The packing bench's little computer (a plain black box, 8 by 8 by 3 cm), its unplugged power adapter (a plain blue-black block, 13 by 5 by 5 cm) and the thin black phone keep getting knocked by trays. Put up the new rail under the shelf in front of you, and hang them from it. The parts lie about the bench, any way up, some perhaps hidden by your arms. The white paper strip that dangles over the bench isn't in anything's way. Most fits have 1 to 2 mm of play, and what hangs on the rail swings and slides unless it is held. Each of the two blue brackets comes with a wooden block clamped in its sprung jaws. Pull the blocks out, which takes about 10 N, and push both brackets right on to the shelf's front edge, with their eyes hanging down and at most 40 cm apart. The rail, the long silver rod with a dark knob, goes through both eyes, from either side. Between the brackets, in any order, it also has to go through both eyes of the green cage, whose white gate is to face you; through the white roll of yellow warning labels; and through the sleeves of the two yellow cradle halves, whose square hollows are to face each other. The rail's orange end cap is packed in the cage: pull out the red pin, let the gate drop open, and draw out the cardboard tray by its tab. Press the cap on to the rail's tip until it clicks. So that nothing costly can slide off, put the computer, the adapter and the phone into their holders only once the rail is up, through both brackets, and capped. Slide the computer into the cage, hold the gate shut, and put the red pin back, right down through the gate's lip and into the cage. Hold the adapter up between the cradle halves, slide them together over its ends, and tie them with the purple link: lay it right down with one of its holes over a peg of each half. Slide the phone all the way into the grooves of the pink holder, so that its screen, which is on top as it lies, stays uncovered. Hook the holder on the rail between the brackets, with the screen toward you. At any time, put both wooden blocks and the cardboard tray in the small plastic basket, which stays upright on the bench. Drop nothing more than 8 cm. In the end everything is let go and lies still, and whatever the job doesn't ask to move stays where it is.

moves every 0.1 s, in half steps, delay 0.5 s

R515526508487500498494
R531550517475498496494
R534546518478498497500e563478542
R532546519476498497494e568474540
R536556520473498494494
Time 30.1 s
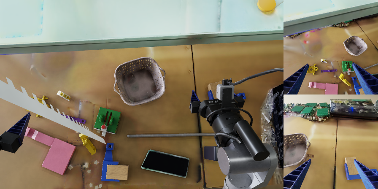C576 R558681299491557581599501510104e564676194 L422624273524561575596498472103e381592163

R529546518477498495500
R528548516476498497494e532472544
R534554520472498497494e533466554
R533548516475498496500
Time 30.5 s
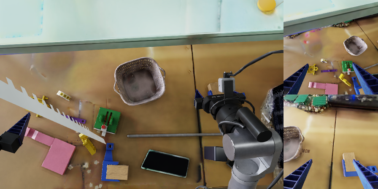C576 R563689301491569572599501511097e571673200 L422624273524561575596498472103e381592163

R528548516476498497493
R530550515473498496494
R528546516475500496500
R516526509487500498500
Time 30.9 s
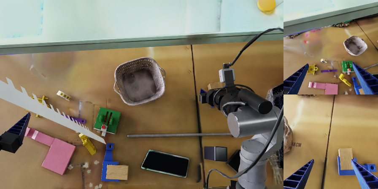C576 R568698304492580560599500513091e578669209 L422624273524561575596498472103e381592163

R513520506491500499494e509480522
R515522508489498499494e509474527
R515522508489498497500
R511518507491500499500
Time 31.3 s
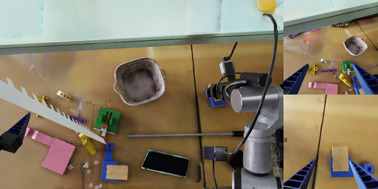C576 R575709308494590544599500514082e581662219 L422624273524561575596498472103e381592163

R511514507491500499500
R510510505493500498500
R508508504
R508510504496500499500
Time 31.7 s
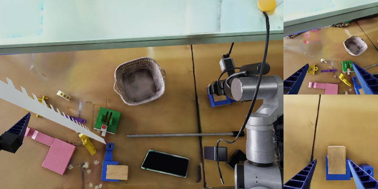C576 R579715310495594534599500515077e581657226 L422624273524561575596498472103e381592163

R508510504494500500500
R506508506496500499500
R505506503
hold
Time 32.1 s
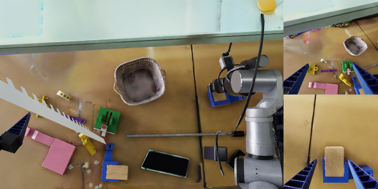C576 R581718311496596529599500515077e580654230 L422624273524561575596498472103e381592163

hold
hold
hold
R501526508
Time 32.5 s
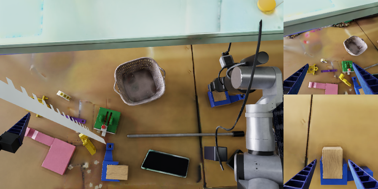C576 R582720312496596526599500515077e580652233 L422624273524561575596498472103e381592163

R499552517499498498500
R496540508
R497526505
R497530511
R497524503498500501460
R497508499498502501460
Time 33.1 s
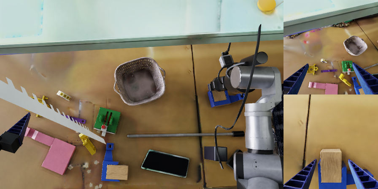C576 R582723313496596527599500516077e579651234 L422624273524561575596498472103e381592163

R498500501500500500460
R498500501500500500460
R498500501500500500460
R498500501500500500460
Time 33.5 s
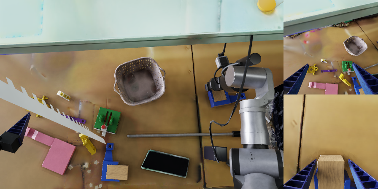C576 R582730315496597526599499516070e576649237 L422624273524561575596498472103e381592163

R497484499
R499468496
R500454494
R500450487
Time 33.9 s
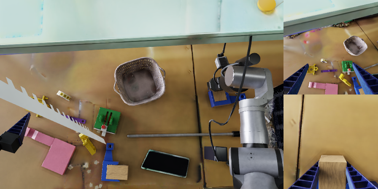C576 R582731315497597525599499516054e575648238 L422624273524561575596498472103e381592163

R500470494
R501490502
hold
hold
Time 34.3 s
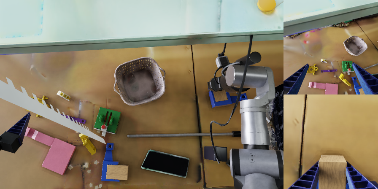C576 R582727314497597524599499516054e576649237 L422624273524561575596498472103e381592163

hold
hold
R482474496502504506490 L491528499504502501470
R467452490502508512490 L480556496511502503470
